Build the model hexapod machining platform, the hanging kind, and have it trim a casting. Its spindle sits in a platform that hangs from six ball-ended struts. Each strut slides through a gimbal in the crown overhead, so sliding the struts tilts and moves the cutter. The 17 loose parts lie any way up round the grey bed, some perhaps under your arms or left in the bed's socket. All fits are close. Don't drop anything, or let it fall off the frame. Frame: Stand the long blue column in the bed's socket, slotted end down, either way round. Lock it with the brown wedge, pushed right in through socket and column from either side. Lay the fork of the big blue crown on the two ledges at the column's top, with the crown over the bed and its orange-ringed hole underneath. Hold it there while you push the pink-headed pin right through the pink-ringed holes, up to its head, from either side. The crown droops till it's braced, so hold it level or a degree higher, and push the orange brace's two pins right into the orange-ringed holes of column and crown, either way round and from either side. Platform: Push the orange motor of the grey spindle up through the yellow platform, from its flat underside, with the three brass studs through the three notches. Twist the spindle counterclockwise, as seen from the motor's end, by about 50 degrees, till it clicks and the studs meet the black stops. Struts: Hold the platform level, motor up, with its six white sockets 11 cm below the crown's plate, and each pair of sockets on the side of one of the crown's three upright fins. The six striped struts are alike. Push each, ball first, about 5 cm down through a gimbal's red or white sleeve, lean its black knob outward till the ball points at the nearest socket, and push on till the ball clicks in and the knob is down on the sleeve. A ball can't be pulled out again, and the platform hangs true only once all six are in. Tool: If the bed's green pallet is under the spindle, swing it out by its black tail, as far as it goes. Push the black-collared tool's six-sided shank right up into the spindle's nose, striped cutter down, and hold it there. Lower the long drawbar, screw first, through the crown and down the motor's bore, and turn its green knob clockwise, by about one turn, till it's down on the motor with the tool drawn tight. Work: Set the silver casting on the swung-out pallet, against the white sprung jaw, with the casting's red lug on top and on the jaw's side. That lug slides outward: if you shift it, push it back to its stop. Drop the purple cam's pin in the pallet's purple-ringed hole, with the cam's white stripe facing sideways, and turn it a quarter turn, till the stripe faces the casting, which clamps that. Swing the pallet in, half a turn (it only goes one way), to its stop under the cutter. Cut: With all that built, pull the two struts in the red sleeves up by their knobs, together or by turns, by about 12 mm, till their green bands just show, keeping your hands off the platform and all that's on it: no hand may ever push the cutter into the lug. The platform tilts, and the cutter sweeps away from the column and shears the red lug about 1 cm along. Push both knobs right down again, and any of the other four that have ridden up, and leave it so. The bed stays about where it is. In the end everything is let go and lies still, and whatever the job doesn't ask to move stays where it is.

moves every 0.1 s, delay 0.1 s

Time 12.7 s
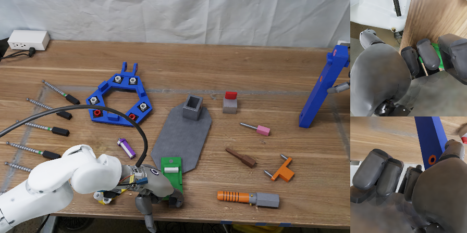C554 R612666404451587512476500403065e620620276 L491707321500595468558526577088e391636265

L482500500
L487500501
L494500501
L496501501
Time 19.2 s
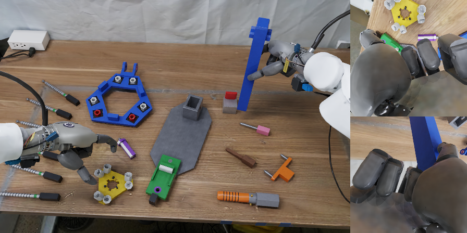C554 R552660409453587514469498405041e609631283 L450679344526595484528508596088e378613244

R419479506502500501490 L449460535507483491500
R431482506 L448463532506484492500
R441484504 L448465532506484492500
R462493504501500500490 L448464533506484492500
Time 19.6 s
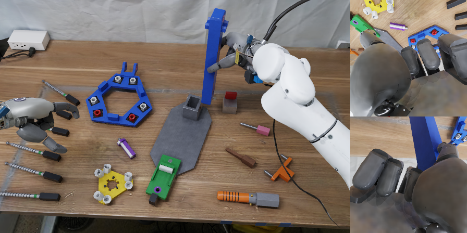C554 R522655411453587515468499405041e594633296 L427663359540592501502498600088e380620238

R474501504 L448463533506484492500
R487505504 L449462534507484492500
R496505503 L449463534507483492500
R500501502 L457468528505486493500
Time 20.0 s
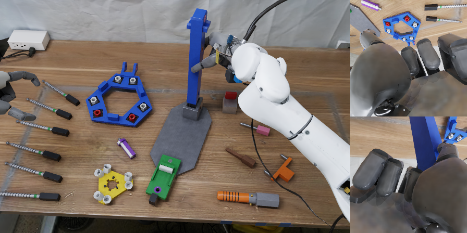C554 R516657411453587515468498405041e589634299 L408651371546587516481492598088e380621239

R500500502 L465473523505489494500
R500498502 L476480517504492495500
R500497502 L483485513503494496500
R500497502 L491490508502497498500
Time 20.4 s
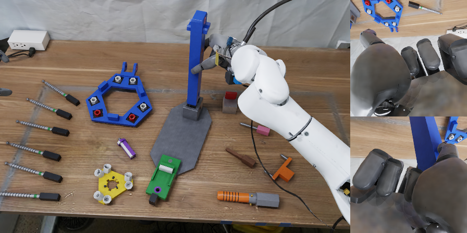C554 R516658411453587515468498405041e589634299 L394642380549582529465489593088e380621242

R500496502 L496493506
R499497502 L500497503500500499500
R499497501 L503498501
R500498501 L505500500
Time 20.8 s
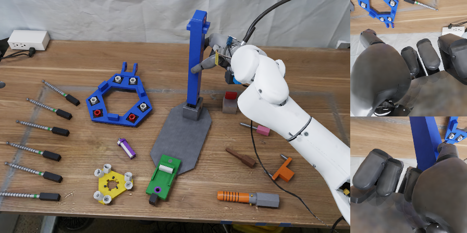C554 R516658412453587515468499405041e589634299 L391639382549581531462488592088e380620244

R501498501 L505500499
L505500499
L505500499
L505500500
L503500500
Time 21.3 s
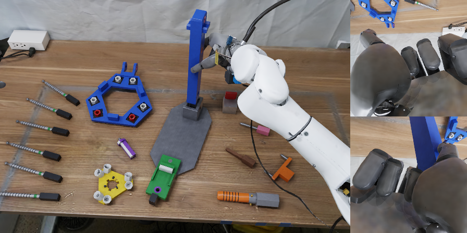C554 R516658412453587516468499405041e589634299 L392639382550581531463488592088e380620244

hold
hold
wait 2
R500503499501501500490
R500505498
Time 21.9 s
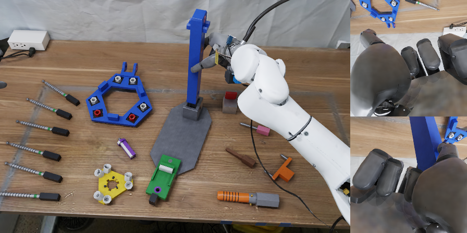C554 R516657412453587516467500406041e589634299 L392639382550581530463488592088e380620244

R500508496500501500490
R499508496
R499506497
R499505497
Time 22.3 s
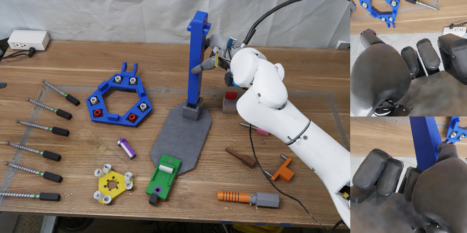C554 R516658411453586518466501406041e589636298 L392639382550581530463488592088e380620244

R499507498
R499509499
R499511499
R499511498
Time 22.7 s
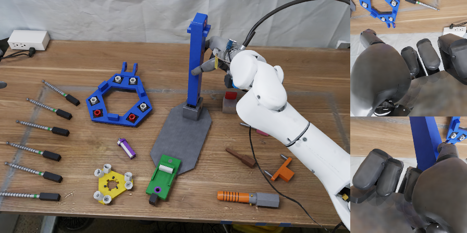C554 R516660412453586518466501406041e589636297 L392639382550581530463488592088e380620244

R499511498
R499511498
R499511498
R499513498
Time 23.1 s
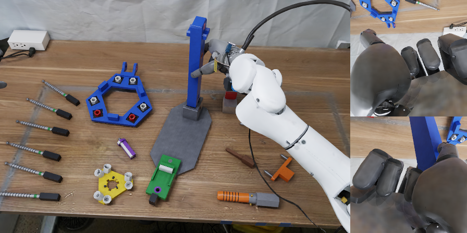C554 R516663411453586518466501406041e588637296 L392639382550581530463488592088e380620244

R500513499
R501513499
R500500500500500500490
R500500500
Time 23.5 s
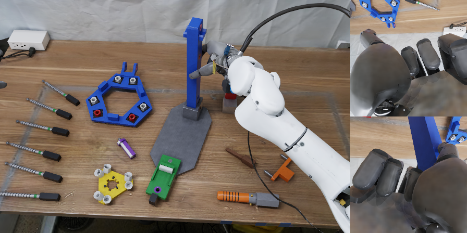C554 R515663412452586519467502406041e588638296 L392639382550581530463488592088e380620244

hold
R500502500
R500502500
R500500500
R500497499
R500495499
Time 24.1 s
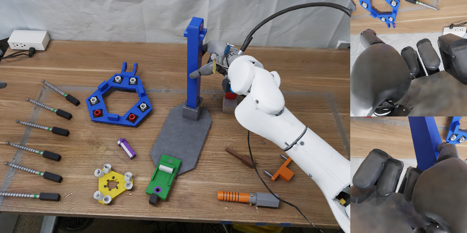C554 R515663412453586518466502406041e588638296 L392639382550581530463488592088e380620244

R499493499
R499494500
R500495500
R500497499
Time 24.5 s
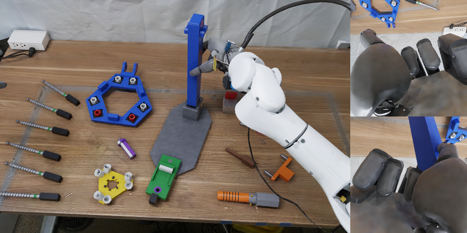C554 R515660412453586519466502406041e588637297 L392639382550581530463488592088e380620244

R499498499
hold
hold
hold
